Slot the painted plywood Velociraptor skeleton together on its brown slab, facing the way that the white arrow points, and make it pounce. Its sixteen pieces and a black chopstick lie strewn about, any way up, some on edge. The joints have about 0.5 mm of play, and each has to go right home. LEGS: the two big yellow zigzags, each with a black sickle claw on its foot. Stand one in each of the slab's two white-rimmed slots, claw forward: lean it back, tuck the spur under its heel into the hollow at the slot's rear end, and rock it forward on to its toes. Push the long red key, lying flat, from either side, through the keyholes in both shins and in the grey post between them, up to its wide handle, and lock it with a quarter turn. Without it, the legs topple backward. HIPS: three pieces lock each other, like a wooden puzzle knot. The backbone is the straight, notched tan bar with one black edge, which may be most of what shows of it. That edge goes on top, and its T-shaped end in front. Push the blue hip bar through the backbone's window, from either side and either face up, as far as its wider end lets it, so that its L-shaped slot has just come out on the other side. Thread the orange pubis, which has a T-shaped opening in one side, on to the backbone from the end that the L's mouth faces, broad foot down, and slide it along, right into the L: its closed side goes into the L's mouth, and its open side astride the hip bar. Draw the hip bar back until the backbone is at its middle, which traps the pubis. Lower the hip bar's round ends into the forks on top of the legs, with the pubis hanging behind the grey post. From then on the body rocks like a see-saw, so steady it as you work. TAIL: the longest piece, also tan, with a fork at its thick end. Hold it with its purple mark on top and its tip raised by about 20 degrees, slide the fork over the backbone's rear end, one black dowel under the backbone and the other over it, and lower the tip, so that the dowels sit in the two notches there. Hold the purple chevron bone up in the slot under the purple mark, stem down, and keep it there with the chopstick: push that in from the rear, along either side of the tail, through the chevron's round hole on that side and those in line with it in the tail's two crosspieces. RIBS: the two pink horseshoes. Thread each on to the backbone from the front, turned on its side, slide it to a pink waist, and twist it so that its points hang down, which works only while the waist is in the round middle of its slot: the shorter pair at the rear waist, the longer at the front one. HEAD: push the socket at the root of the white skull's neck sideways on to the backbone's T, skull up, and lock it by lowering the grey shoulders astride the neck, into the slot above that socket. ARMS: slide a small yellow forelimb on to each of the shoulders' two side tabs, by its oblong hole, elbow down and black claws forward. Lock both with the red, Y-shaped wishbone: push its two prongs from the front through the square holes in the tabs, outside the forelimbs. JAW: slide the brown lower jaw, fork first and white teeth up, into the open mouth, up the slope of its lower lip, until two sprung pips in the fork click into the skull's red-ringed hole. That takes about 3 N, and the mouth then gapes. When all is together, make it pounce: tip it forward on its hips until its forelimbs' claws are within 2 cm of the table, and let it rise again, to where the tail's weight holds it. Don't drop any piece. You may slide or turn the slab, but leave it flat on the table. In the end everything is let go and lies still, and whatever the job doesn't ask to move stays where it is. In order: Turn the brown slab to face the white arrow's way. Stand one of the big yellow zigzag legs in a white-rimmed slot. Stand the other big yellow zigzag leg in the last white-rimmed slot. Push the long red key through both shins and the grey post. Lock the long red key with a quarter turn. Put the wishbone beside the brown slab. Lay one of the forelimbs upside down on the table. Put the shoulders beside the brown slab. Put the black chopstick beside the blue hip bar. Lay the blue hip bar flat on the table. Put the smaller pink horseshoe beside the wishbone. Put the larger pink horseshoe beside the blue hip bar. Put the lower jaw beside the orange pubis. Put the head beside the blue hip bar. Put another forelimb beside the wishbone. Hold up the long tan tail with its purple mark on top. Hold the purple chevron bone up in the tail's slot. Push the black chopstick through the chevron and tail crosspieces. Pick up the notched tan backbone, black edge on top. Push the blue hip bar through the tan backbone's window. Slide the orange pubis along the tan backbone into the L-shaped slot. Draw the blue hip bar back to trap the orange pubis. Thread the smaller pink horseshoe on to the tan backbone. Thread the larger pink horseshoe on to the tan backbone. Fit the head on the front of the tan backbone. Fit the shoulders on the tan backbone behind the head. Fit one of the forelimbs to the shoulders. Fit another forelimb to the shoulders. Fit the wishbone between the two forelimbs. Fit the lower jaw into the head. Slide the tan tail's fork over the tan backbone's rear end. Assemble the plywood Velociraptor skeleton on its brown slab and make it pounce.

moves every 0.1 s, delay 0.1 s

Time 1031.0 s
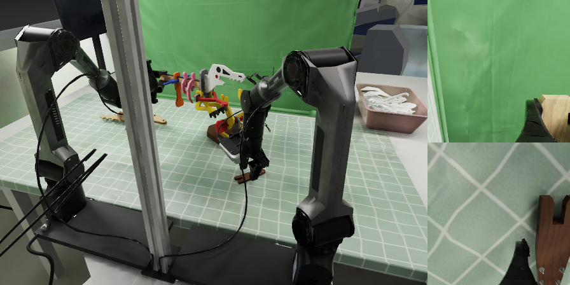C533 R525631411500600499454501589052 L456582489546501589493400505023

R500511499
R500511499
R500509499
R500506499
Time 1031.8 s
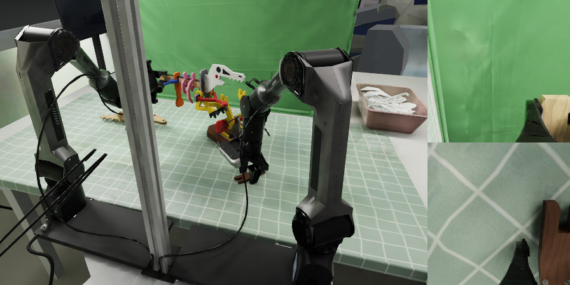C533 R525635411500600499454501589052 L456582489546501589493400505023

hold
hold
R500501499501500500460
R500501499500500499460
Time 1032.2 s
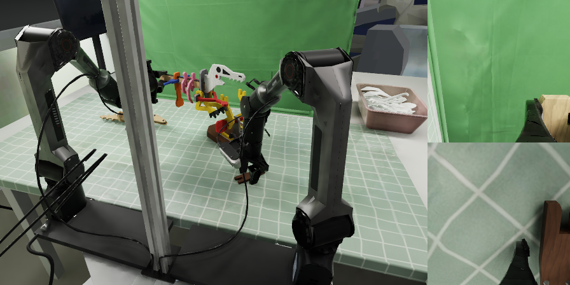C533 R525635411500600499454501589045 L456582489546501589493400505023

R500501499500500499463
R499501500500500500474
R499501500500500500474
R499501500500500500474
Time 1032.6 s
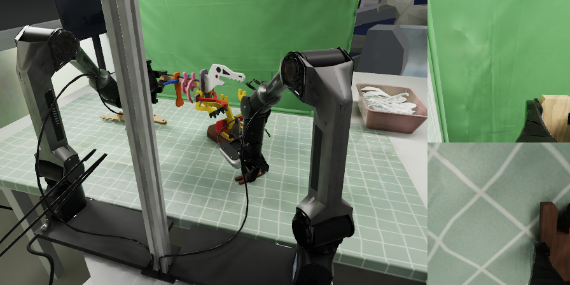C533 R525635411500600499454501589027 L456582489546501589493400505023

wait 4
R501487500 L510501501501505501490
R502474499 L520502502502510502490
R508474495500506498490 L524497506504513503490
R513477492501513496490 L522488510507514504490
R518485489502520495490 L515483513508514505490
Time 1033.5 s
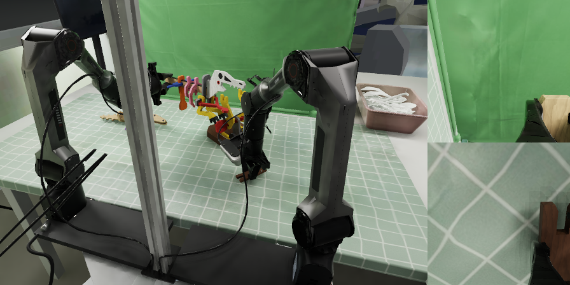C533 R526631410501600499457501590027 L462584490555503584497400505023

R522491486502523494490 L511482515509513505490
R524494485503524494490 L509487513508513506490
R524495486504525494490 L509493511507513507490
R521492494507525495490 L516505501504512504490
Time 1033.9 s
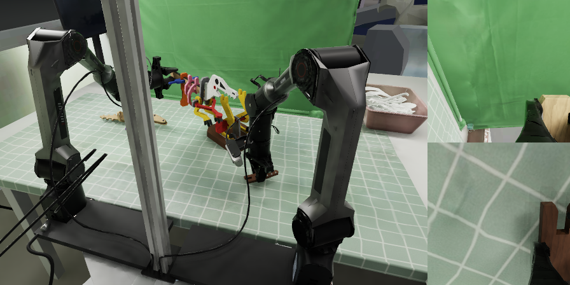C533 R533630405508600499480503598027 L466580494567501575504400498023

R518489503509524496490 L523515492501511501490
R516486510511524497490 L525521485498508497490
R515485513512523498490 L526521481497506496490
R514484514513523499490 L523521479497503495490
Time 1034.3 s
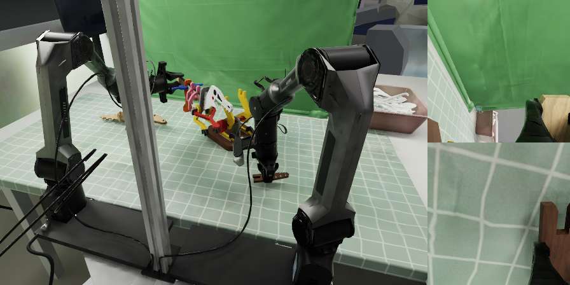C533 R539629404514599504505495600027 L472586492575503567506400498023

R514484514514523500490 L519521480497501495490
R514483514514523501490 L514517483498500496490
R513483513514523501490 L511514485498500497490
R513482513514523501490 L506506492
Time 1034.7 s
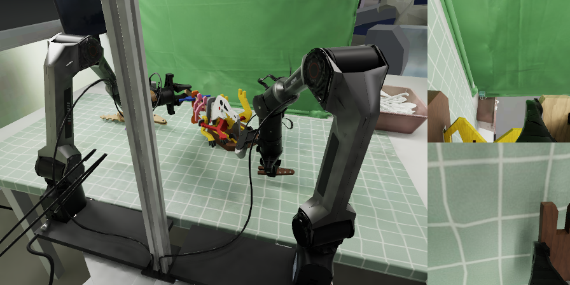C533 R543626408517598513529482594027 L478594485577503564503400502023

R513481513514523502490 L503501496
R513481513514523503490 L501498499
R513481513515523503490 L500497500
R512480513515523504490 L500497500
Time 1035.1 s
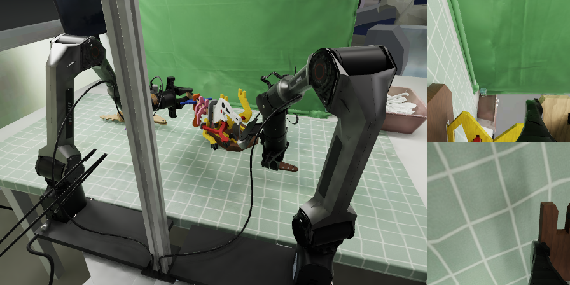C533 R546622412520596522551471581027 L479596483577504564502400503023

R513480512515522504490 L500498500
R512480512515522505490
R512479512516522505490
R509477510516521507490
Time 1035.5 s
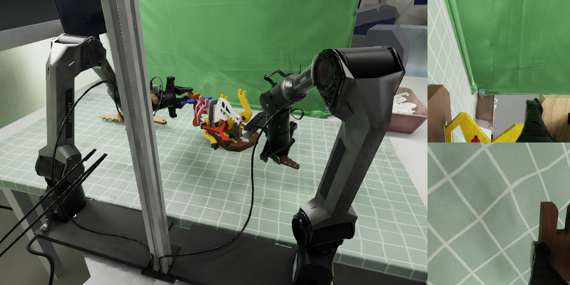C533 R550619415522593531570463561027 L479595484576502564501400503023

R506475509516521508490
R499470505515520511490
R494466501514519514490
R488463498513517516490
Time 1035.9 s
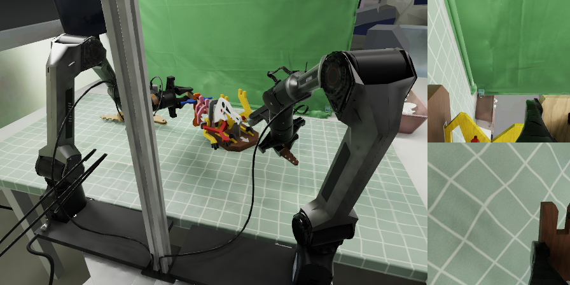C533 R551613417522589539584462538027 L479595483576502565501400502023

R485462495512516518490
R481459493511514518490
R478455492511511519490
R483464494508508514490
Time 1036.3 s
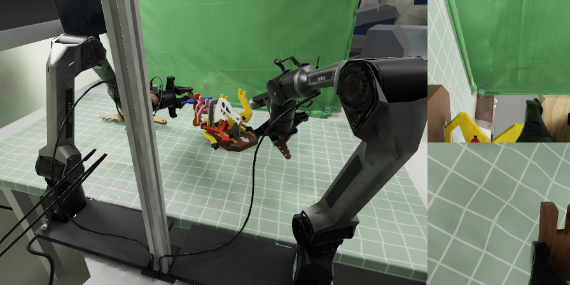C533 R546603415513587547595475520027 L479595483576502565501400502023

R479469489507501512490
R474471484506496511490
R471470481505493511490
R473489476498493508490
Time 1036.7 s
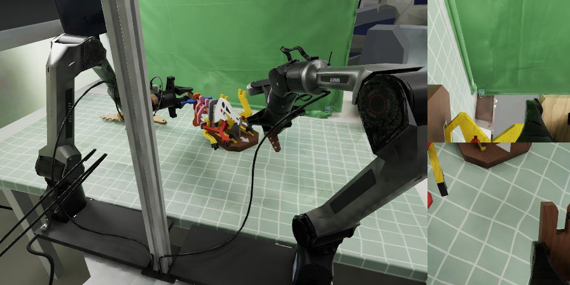C533 R538595412502584554598487517027 L479595483576502565501400502023

R475507474491492505490
R479516474488493503490
R480515476489492503490
R480511481492491503490
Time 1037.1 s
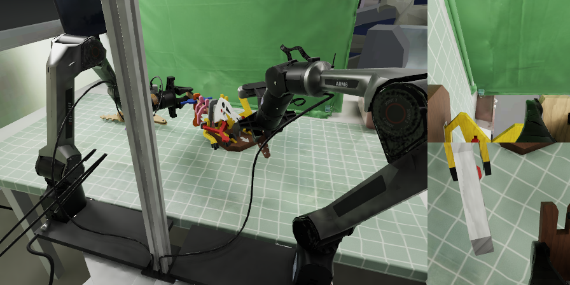C533 R530597405492588547596495526027 L479595483576502565501400502023

R481508484494490503490
R484505487496491503490
R489502491497494502490
R490498496499495502490
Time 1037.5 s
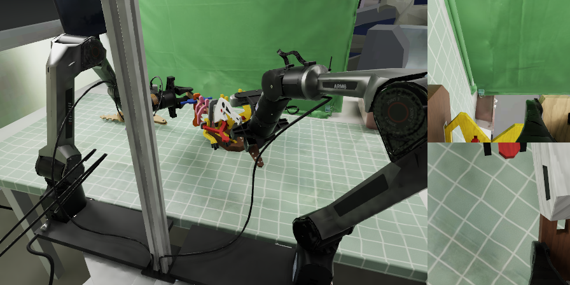C533 R524601400486590540594499535027 L479595483576502565501400502023

R491494500501496503490
R490493502502495503490
R489491503502495503490
R489491504503495503490
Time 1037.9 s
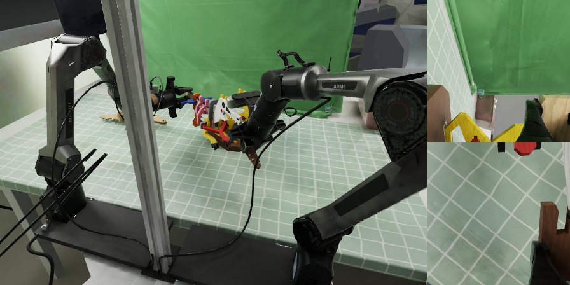C533 R522601400483590539592501539027 L479595483576502565501400502023

R489490504503496504490
R491489505503497503490
R494490504502498502490
R496491504502499502490
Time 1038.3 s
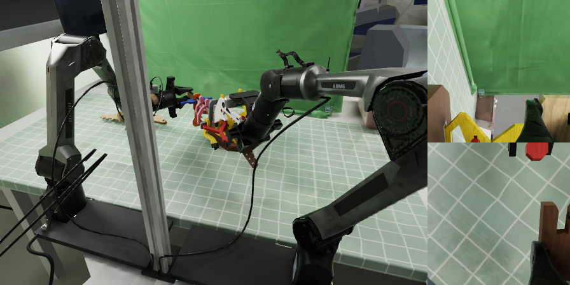C533 R520601400480590539591502542027 L479595483576502565501400502023

R496491503
R496492503
R496491503
R498493502
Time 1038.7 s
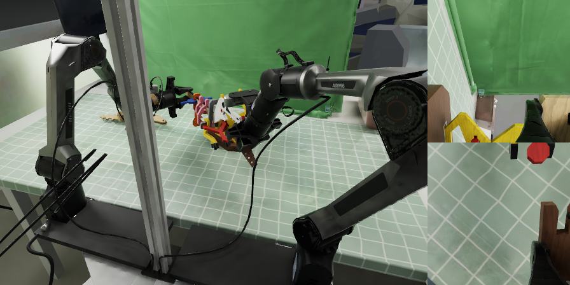C533 R520600400479589540590503543027 L479595483576502565501400502023

R499495501
R500497500
R500498499
hold
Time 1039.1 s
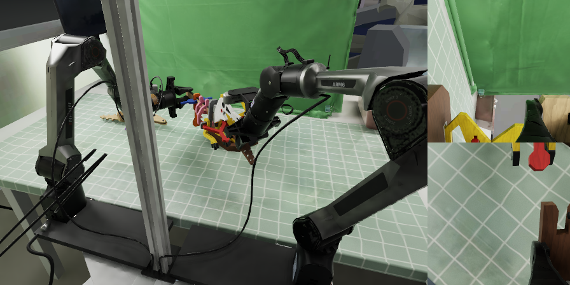C533 R519599401478589540590503543027 L479595483576502565501400502023

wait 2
R499499502
R497499506
R495498509501499500490
R494499510
R493499512
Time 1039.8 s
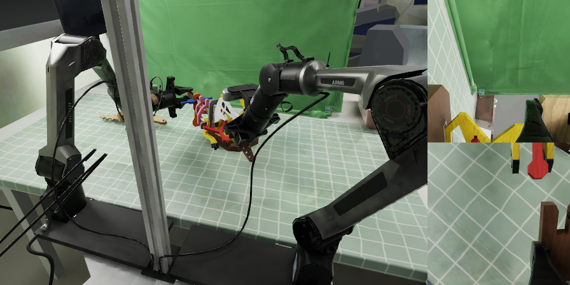C533 R518597403477588542590503543027 L479595483576502565501400502023

R493497514
R493496515
R493497514
R495500509
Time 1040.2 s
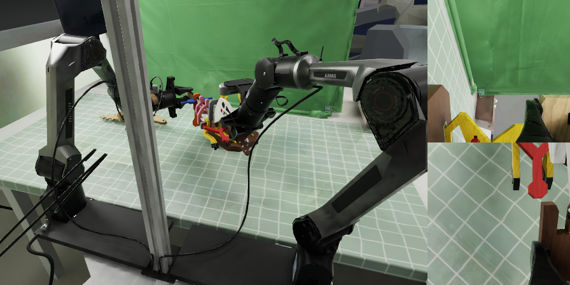C533 R516595407477587542590503544027 L479595483576502565501400502023

R496501508
R497501507
R496500508
R497501506
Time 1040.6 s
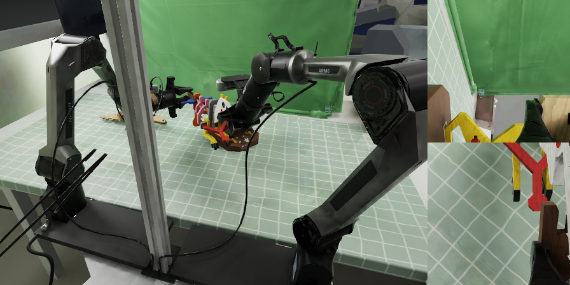C533 R514594410477588542590503544027 L479595483576502565501400502023

R497502506
R497502506
R497501507
R498502505
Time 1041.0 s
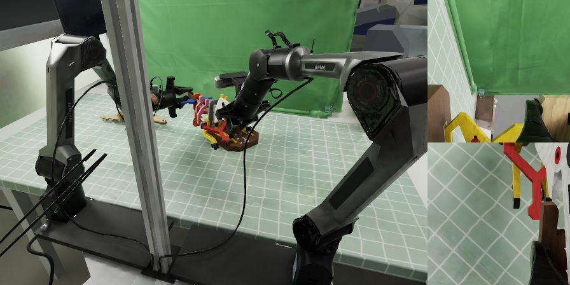C533 R513593412477588542590503544027 L479595483576502565501400502023

R499503503
R499504502
R500505501
R500504501
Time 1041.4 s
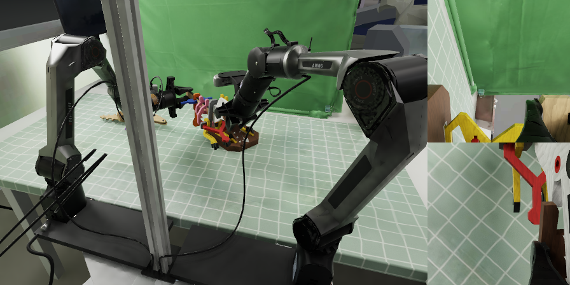C533 R513592413477588542590503544027 L479595483576502565501400502023

R500502500
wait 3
R499500502
R498499504
R497498505
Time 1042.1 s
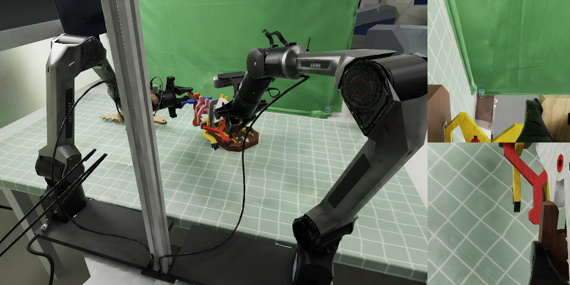C533 R513593413477588541590503544027 L479595483576502565501400502023

R497497506501500501490
R497497506
R497497506
R496496507
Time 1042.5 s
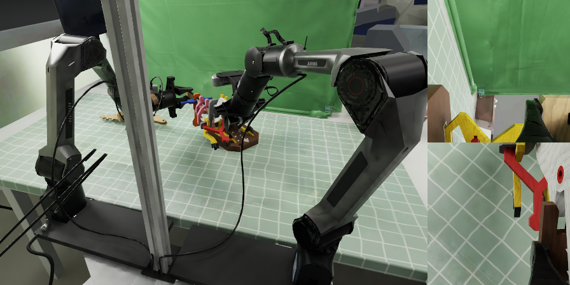C533 R512593415477588541590503544027 L479595483576502565501400502023

R496496507
R498497505
R499498502
hold
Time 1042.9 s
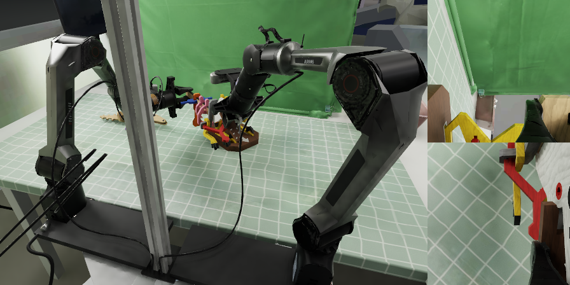C533 R511592417477588542590503544027 L479595483576502565501400502023

hold
R499499502
R499498503
R498498504
R499498504
R498497505
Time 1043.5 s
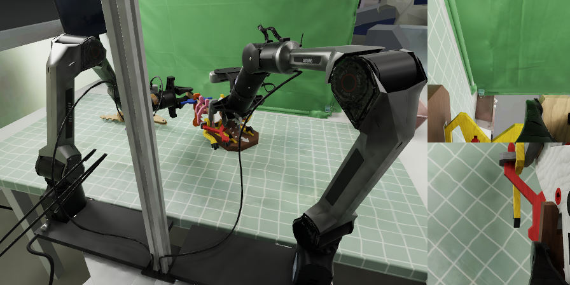C533 R511592417477588541590503544027 L479595484576502565501400502023

R497496507
R497495508
R497495509
R497494509 L502499498
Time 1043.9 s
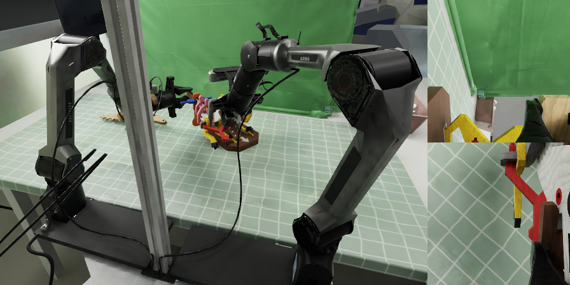C533 R510591418477589540590503544027 L479595484576502565501400503023

R496494510 L503499498
R497495509 L503500498
R497495508503501501490 L503499498
R497495508503501502490 L503499497
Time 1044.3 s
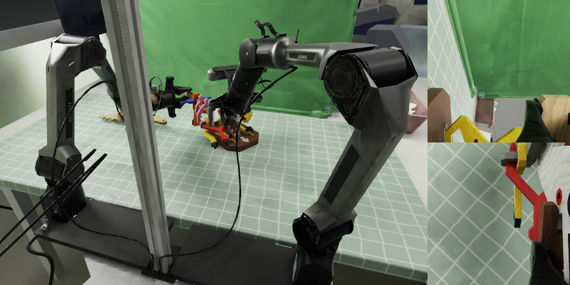C533 R510591419478590539590503544027 L479595484575502566501400503023

R497495508503501502490 L503499498
R497495508503501502490 L503499498
R497495508504501502490 L502499498
R498496507503500501490 L502499498
